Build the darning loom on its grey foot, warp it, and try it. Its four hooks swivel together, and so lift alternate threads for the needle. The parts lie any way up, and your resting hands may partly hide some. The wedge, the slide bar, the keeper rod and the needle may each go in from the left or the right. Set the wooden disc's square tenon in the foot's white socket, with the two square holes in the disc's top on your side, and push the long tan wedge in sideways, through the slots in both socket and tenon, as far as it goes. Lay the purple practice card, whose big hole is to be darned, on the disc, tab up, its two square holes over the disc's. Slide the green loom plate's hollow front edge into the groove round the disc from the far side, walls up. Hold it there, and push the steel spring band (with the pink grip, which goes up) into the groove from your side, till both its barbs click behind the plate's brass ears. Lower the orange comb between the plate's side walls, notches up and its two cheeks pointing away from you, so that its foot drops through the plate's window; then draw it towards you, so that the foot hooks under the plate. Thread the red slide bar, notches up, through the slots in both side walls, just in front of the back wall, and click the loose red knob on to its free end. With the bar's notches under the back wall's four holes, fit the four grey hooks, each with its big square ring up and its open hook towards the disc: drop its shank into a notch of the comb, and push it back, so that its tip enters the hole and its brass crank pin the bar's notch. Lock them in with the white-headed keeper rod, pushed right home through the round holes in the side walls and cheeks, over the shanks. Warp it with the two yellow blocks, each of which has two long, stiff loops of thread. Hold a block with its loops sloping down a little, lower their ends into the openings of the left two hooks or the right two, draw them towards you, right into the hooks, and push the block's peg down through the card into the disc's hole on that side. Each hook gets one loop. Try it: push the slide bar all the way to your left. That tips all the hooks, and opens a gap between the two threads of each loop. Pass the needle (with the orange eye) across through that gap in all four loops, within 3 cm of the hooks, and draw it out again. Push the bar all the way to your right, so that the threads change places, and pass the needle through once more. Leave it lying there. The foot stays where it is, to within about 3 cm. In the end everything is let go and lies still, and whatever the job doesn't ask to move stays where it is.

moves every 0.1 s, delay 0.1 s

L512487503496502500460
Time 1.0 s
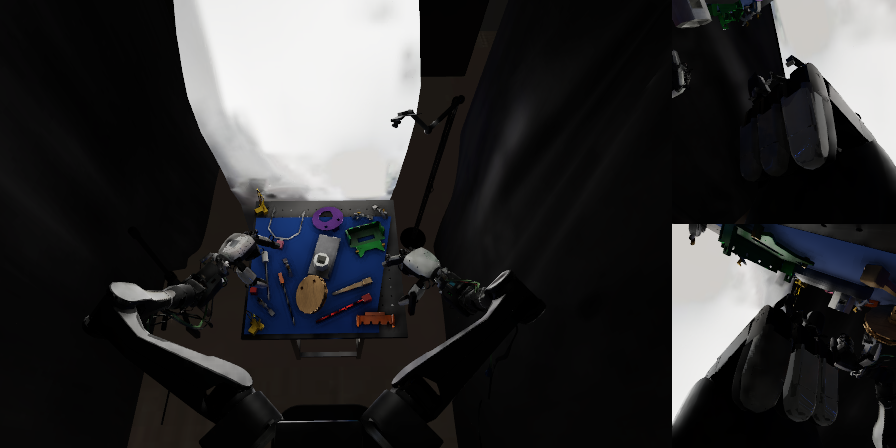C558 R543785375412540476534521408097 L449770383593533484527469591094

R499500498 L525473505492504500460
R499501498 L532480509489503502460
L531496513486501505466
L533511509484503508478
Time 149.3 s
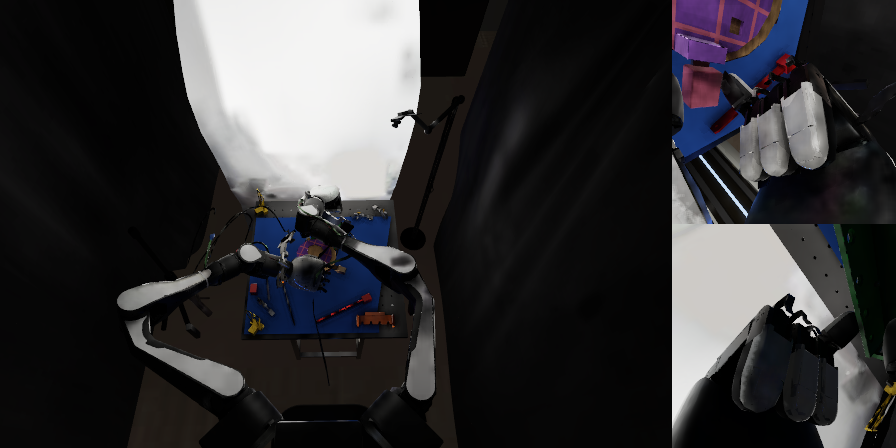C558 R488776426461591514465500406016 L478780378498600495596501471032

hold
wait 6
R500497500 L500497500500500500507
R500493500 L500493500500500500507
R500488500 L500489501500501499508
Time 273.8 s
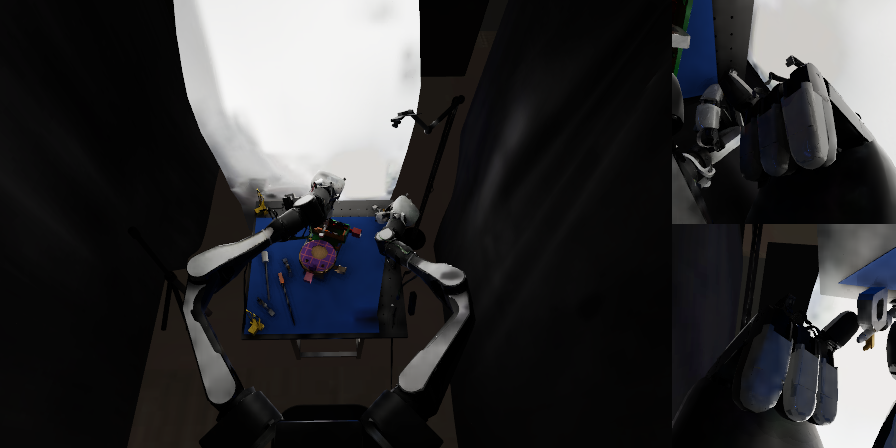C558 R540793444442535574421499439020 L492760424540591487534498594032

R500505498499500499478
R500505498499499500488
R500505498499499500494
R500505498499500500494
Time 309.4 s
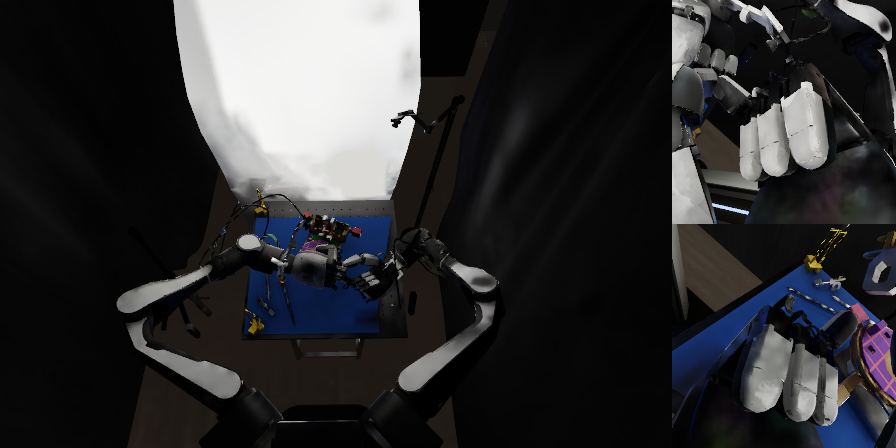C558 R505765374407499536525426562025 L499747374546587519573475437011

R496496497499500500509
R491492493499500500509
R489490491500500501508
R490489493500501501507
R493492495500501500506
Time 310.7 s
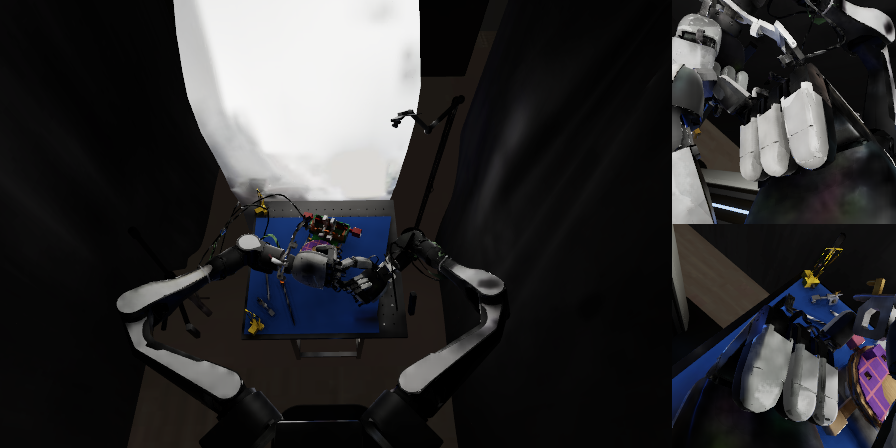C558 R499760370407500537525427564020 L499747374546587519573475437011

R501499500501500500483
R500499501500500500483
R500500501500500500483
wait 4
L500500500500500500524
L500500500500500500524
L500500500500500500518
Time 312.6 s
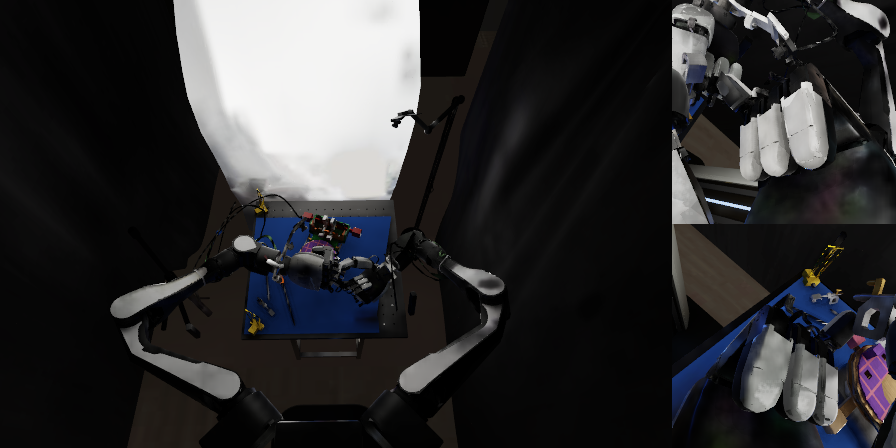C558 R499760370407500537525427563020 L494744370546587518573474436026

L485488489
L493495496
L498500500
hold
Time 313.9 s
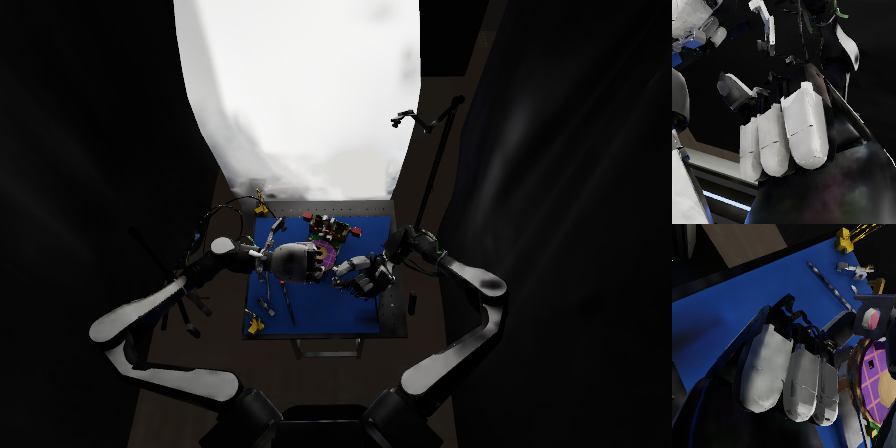C558 R500768370402506521501406534020 L483742368541591488584458465026

R499506507517491495490 L480508514483491501500
R498506508517492495490 L480509515483491501500
R499505510518493495490 L480510516483491501500
R499503511518492495490 L480511516483491502500
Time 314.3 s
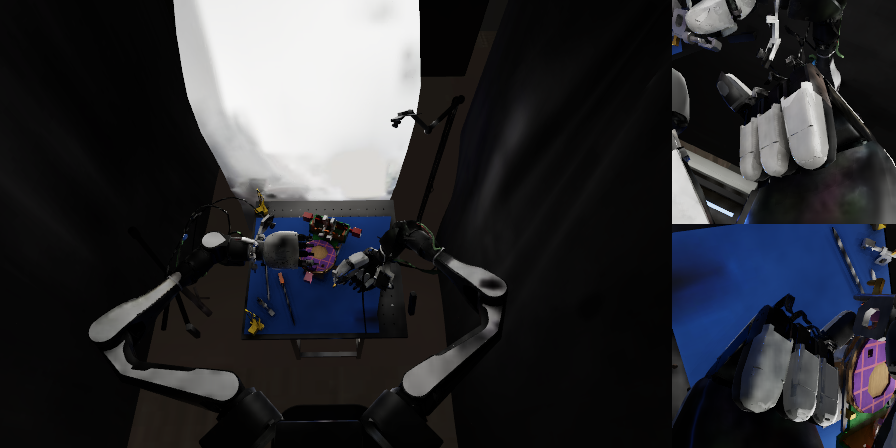C558 R501771373401512512489401510020 L475746373541586471588454486026

R500502513518492495490 L480512516483491502500
R500501515518492495490 L480512517483491502500
R500500516518493494490 L480512517483491502500
R499498517518493494490 L481512517483492501500
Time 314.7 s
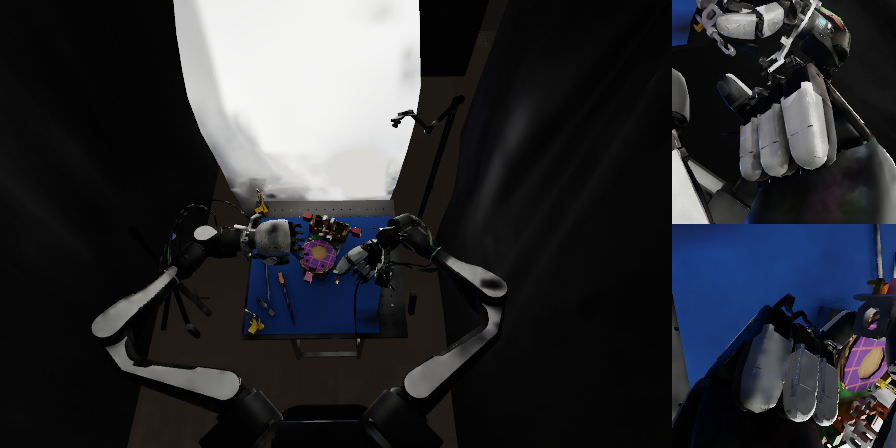C558 R502773379402519505480403484020 L468750378543578454589456509026

R499496518517493495490 L482513517483492501500
R499495519518493495490 L482513517483492502500
R500494520518493494490 L483512515483492502500
R499493521518493494490 L483512515483492502500
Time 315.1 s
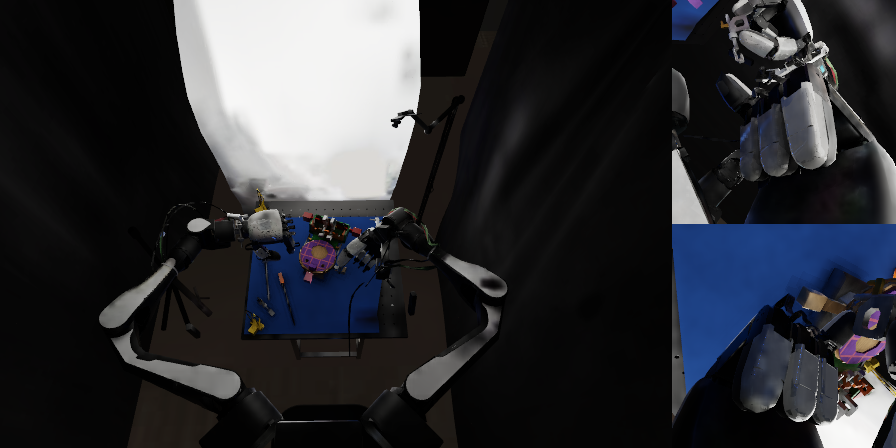C558 R503771387404527502474412460020 L461755384547566441588463530026

R499491522518493495490 L483513515483492502500
R499489522518493495490 L484512515484492502500
R499487523518493494490 L486511514483492502500
R498486523518494494490 L487511513483492502500
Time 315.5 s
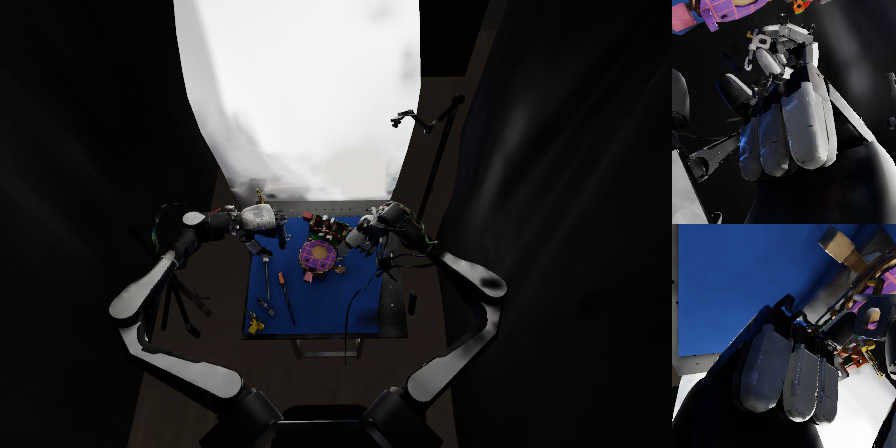C558 R505768396407536501471427438020 L455759389553550432584476548026

R497483523518494494490 L489510511484493502500
R497482523518494493490 L491509510483493502500
R497480524519494493490 L494506507483493501500
R496479523519495493490 L496505506484492502500
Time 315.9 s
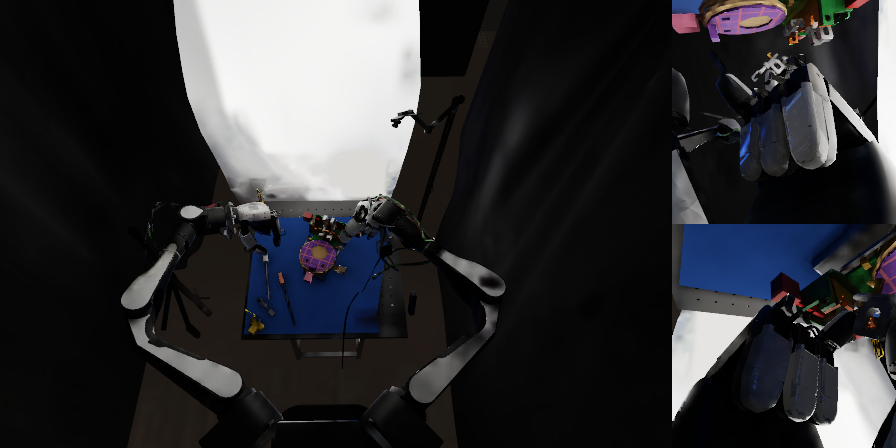C558 R506762406411546505469448420020 L451761392560534427579492561026

R496477523518495493490 L498503503491496501500
R495476523518495493490 L500502503
R494476523518496493490
R493477521518497492490
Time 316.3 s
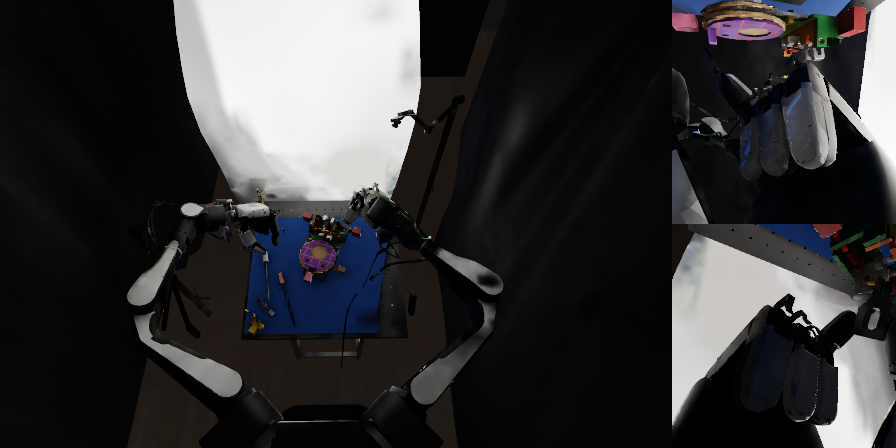C558 R506753416417554513469473409020 L450762393562529427576499564026

R490498515513500492490
R487517508507503493490
R490521500502502495490
R494521496499500497490
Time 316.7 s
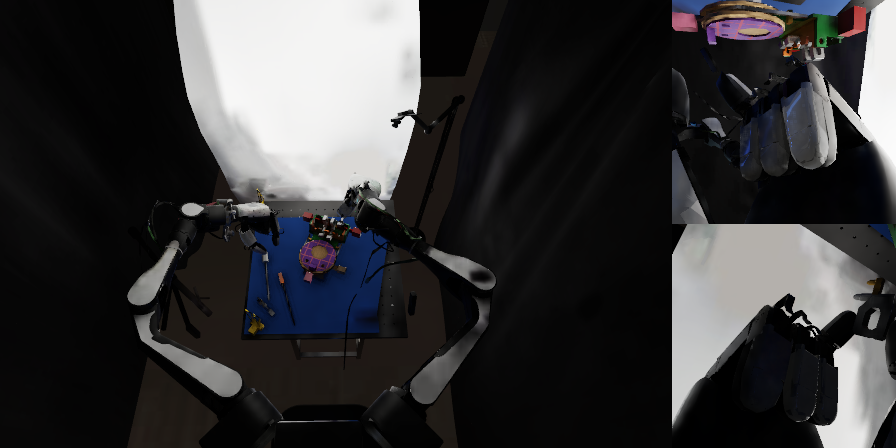C558 R503755420422558521465487407020 L450762393562529427576499564026

R498518497498500499490
R500517498
R500516497499501499490
R499513498
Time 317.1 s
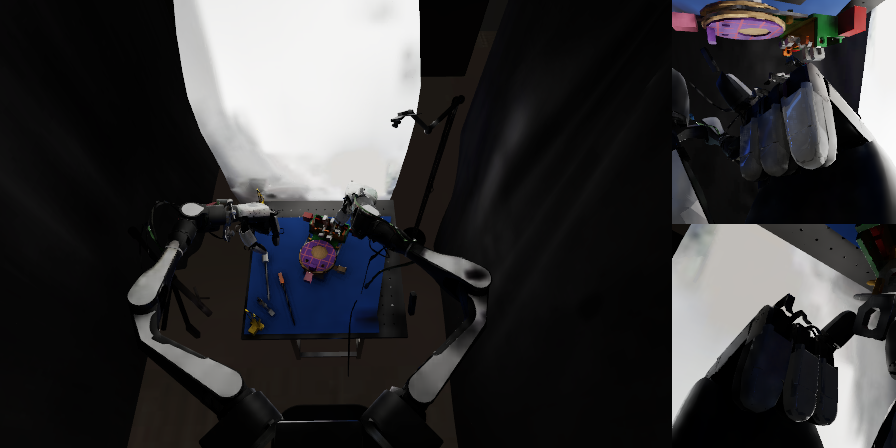C558 R502761419422559521464485408020 L450762393562529427576498564026

R499510498499500499490
R499509498
R499508498499501500490
R499509498
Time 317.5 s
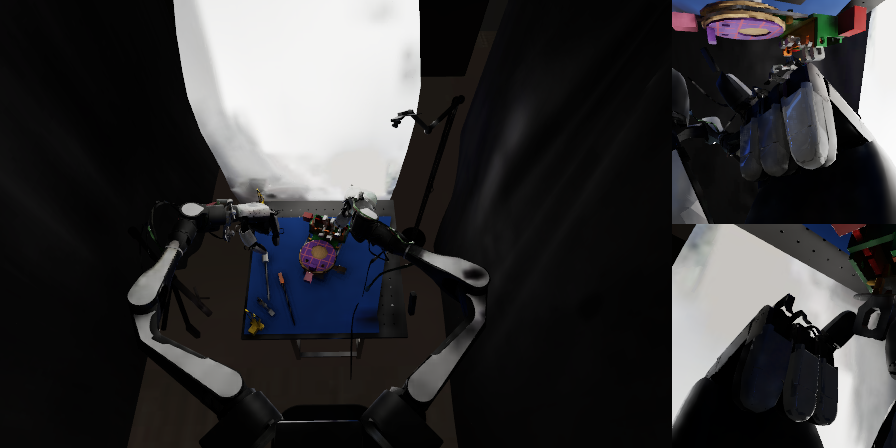C558 R502765418422559521463484408020 L450762393562529427577498564026

R499508499499500500490
R500506499
R500503500
hold
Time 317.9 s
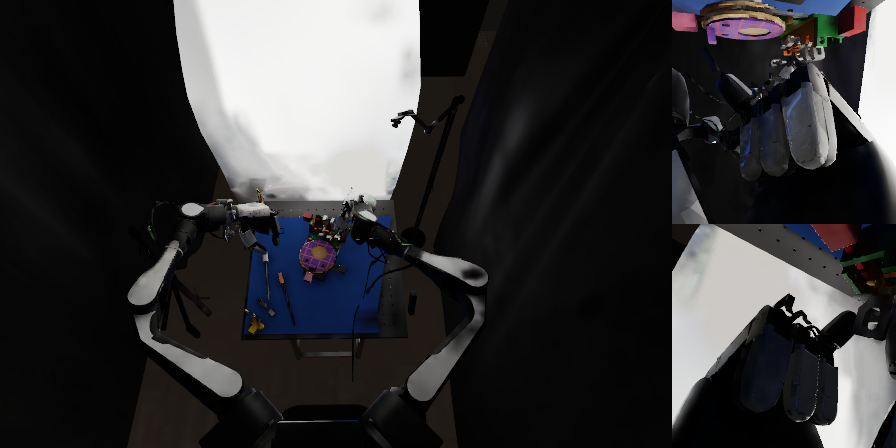C558 R502767418422560520463483409020 L450762393562529427577498564026

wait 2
R499504500
R498507500500501499490
R498508500
R497506500
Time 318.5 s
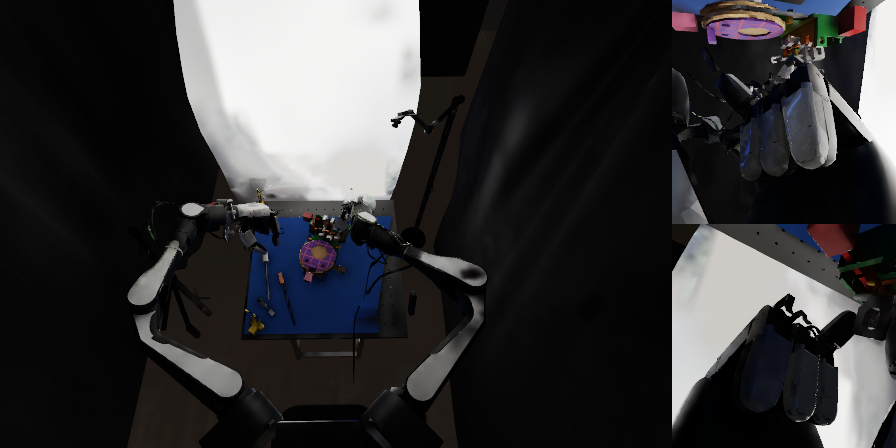C558 R501769418423560521462483409020 L450762393562529427577498564026

R499506500
R500506501
R500506500
R499505500
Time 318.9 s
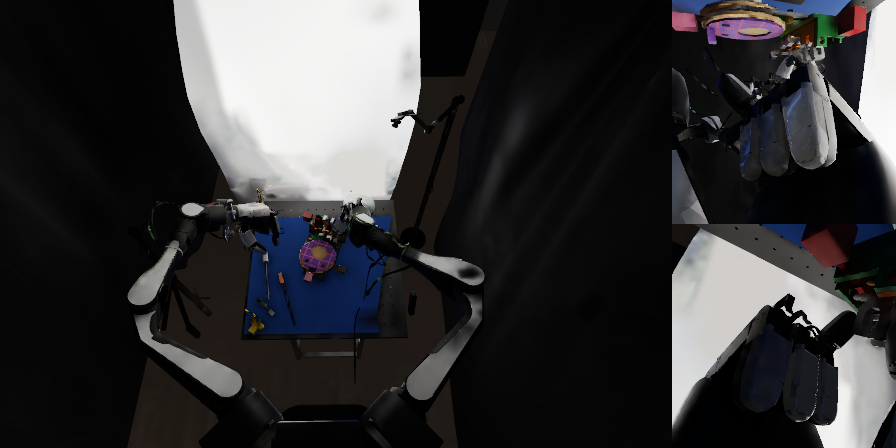C558 R501771418423560521462483409020 L450762393562529427577498564026

R499503499
R499502499
R500502499
R500503499
R499502499
R500502499
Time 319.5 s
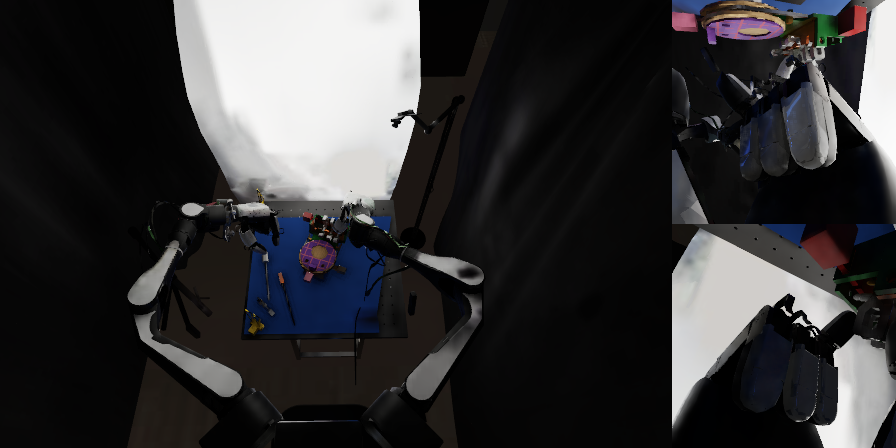C558 R501771418423560522462484409020 L450762393562529427577498564026

R500502499
R500502499
hold
hold
hold
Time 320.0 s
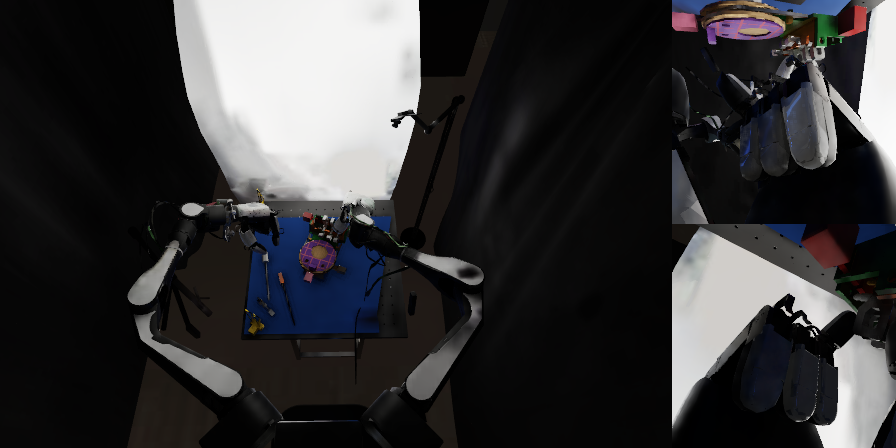C558 R501771418423560521462484409020 L450762393562529427577498564026

hold
R500496502
R500496502
R500497502
R500497503
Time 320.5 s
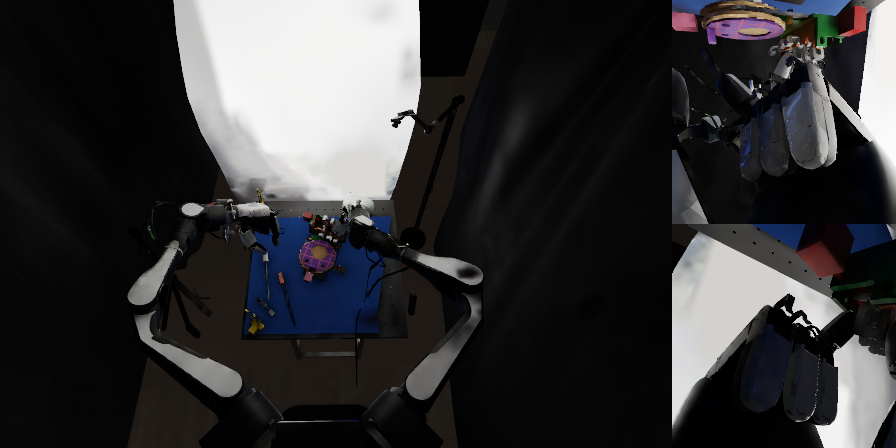C558 R501772417423561521462483409020 L450762393562529427577498564026

R500497504
R501497504
R500497502
R499498501
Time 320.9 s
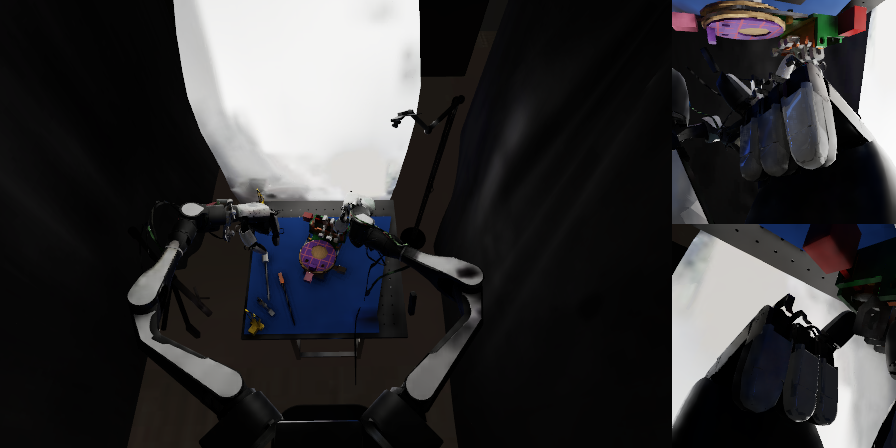C558 R502771418423561521462483409020 L450762393562529427577498564026

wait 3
R500499501
R501500501501500501490
R501500502
R502501503
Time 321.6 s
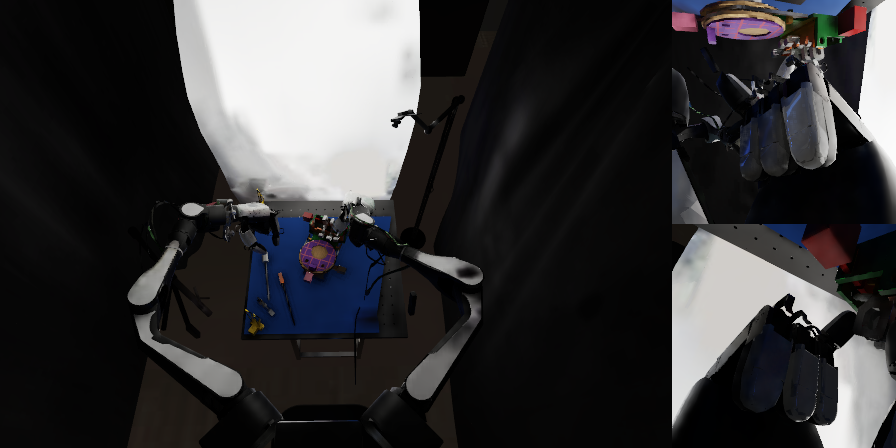C558 R501771419423560521462484409020 L450762393562529427577498564026

R502502503505500498490
R502503502509500497490
R503503501509500496490
R505504502508500496490
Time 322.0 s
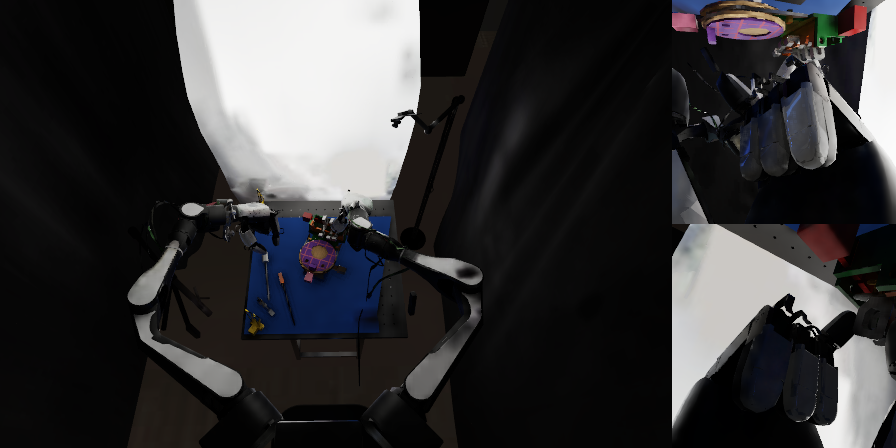C558 R500771419423558526463492407020 L450762393562529427577498564026

R507503502505501497490
R508503502502502497490
R509502502
R508502502
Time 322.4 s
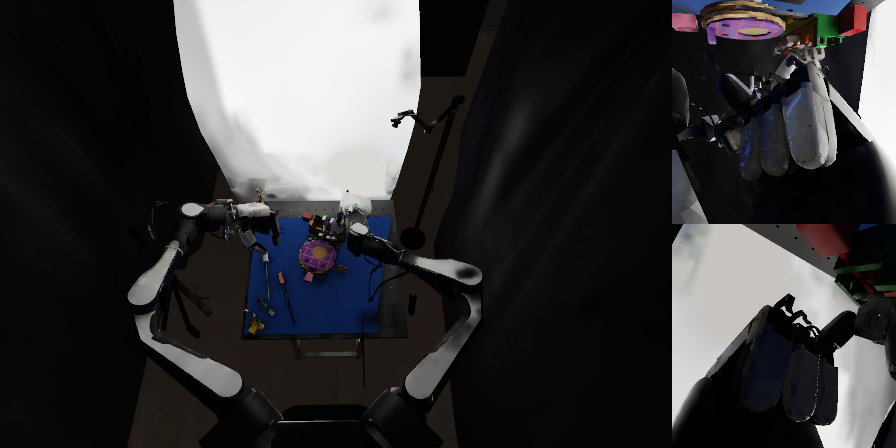C558 R499771419423558528463496407020 L450762393562529427577498564026

R508502502
R508502502
R508502502
R508502502
R507502502
R507502502
R506502502
R506502502
R506502502
R505502502
R505502502
R505501501
R505501501
R505501502
R505501502
R505501501
R505501501
R504501501
R504501501
R504501501
R504501501
R503501500
R502501498
R501501496
R500500495
